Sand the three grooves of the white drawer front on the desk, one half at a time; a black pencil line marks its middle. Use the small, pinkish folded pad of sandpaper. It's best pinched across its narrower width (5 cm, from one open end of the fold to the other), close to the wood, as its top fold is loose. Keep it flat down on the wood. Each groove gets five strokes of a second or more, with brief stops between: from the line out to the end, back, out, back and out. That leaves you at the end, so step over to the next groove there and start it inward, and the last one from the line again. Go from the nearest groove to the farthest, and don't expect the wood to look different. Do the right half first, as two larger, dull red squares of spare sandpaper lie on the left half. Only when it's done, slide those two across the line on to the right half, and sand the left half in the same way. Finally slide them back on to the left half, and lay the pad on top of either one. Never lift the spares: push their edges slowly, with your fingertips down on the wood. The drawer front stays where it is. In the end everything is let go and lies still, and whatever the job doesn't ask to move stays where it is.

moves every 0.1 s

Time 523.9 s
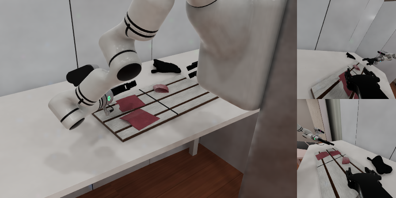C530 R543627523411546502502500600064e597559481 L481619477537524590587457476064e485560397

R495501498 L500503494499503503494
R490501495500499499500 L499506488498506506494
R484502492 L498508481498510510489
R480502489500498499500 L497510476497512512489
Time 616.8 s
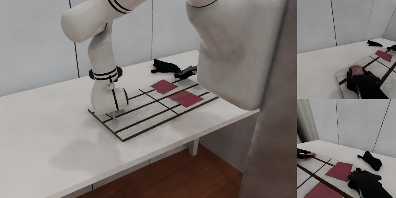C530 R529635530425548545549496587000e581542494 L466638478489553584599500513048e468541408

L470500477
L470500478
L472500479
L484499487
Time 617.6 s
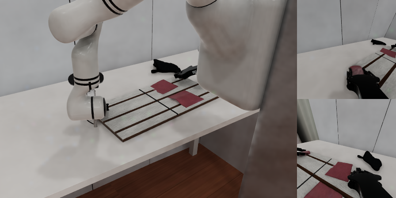C530 R529635530425548545549496587000e581542494 L455638470488553584599501514048e464541402

L522499516
L531500523
L531501524e516502523
L533500524e517502524
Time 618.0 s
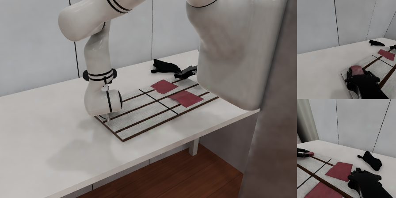C530 R529635530425548545549496587000e581542494 L464638478487553584599501514048e468541408

L535500525
L535501523
L532501522
L533500523
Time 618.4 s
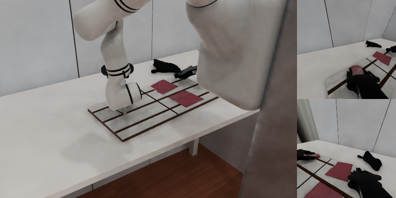C530 R529635530425548545549496587000e581542494 L477638487488553584599501514048e475542415

L533500523
L533500523
L532500523
L533500523
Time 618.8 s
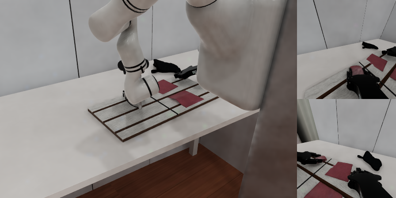C530 R529635530425548545549496587000e581542494 L489638497488553584599501514048e482543420

L527500519
L522500514
L512500507
L506500502
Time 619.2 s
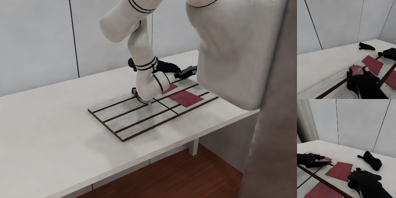C530 R529635530425548545549496587000e581542494 L495638501488553584599500514048e486544422

hold
hold
L489500491
L477500482
L468500477
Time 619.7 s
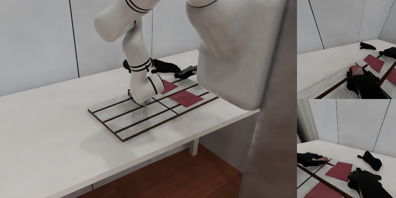C530 R529635530425548545549496587000e581542494 L490638497489553584599500513048e483544421

L468500477
L469500477
L469500477
L469500476
